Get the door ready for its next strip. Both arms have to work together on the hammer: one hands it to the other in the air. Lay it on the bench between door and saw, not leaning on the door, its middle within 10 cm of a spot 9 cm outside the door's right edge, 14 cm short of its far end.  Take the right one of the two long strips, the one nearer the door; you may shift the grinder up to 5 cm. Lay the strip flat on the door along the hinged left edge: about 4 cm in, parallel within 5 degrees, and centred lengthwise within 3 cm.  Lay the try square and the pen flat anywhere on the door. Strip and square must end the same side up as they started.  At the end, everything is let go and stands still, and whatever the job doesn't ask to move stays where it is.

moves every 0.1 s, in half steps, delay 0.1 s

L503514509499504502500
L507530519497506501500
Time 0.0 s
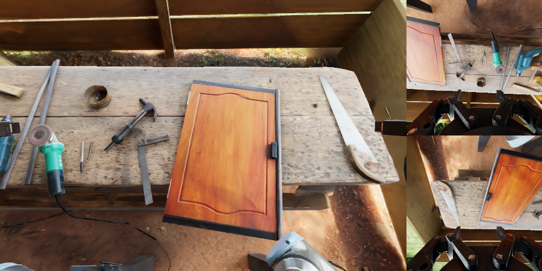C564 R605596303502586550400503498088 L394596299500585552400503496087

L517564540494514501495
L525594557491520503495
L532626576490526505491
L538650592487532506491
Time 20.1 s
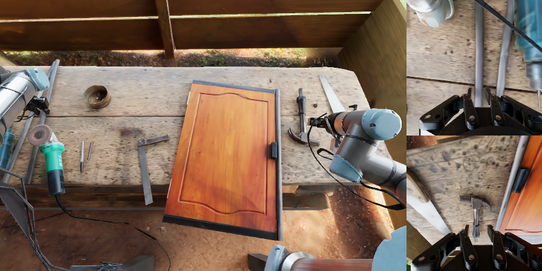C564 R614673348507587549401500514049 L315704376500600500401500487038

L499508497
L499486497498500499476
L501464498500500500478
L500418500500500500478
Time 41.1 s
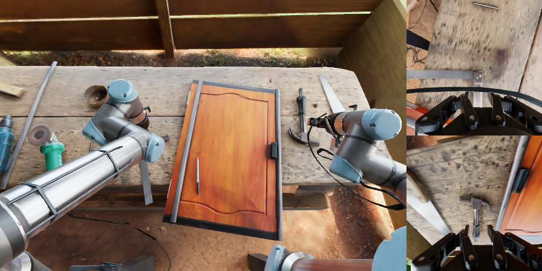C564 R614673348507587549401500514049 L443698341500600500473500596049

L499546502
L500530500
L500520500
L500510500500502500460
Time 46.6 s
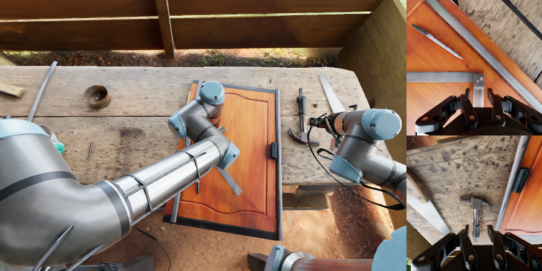C564 R614673348507587549401500514049 L508699343500600500442500581049

hold
L502476501
L500456500
L498408496
L497366493
L490340479
L483324467
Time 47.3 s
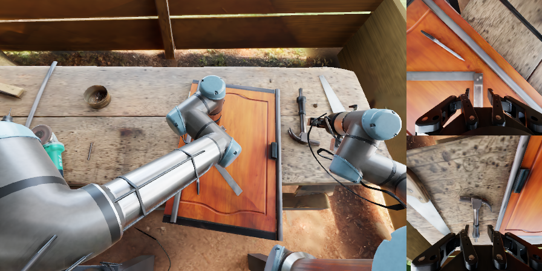C564 R614673348507587549401500514049 L508690342500600500442500581049

L481344464
L481368466
L488410475
L491444485
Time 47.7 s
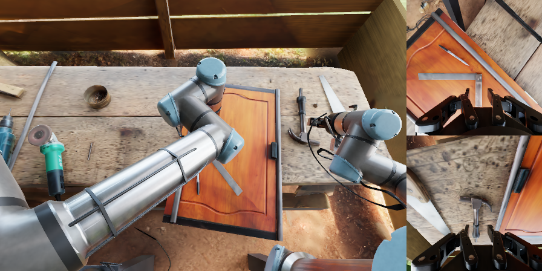C564 R614673348507587549401500514049 L506672338500600500442500581049

L495468492
L498482496
L498490499
L500492500
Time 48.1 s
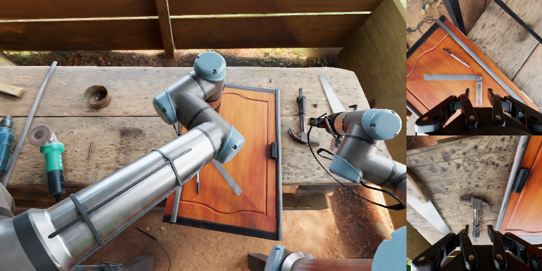C564 R614673348507587549401500514049 L505667337500600500442500581049

L500496500
hold
hold
hold
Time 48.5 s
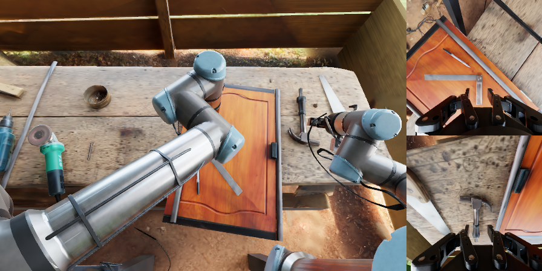C564 R614673348507587549401500514049 L505666337500600500442500581049

hold
hold
hold
hold
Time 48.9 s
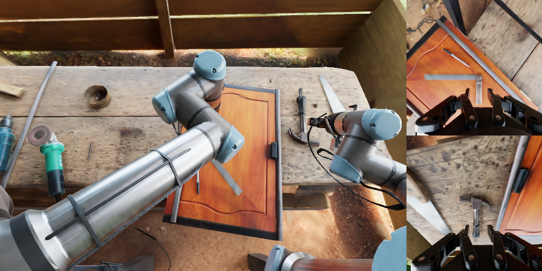C564 R614673348507587549401500514049 L505666337500600500442500581049

hold
hold
hold
hold
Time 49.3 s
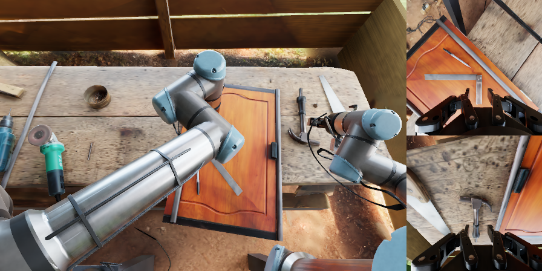C564 R614673348507587549401500514049 L505666337500600500442500581049

hold
hold
hold
hold
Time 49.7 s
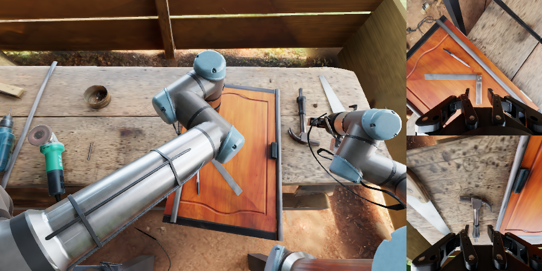C564 R614673348507587549401500514049 L505666337500600500442500581049

done
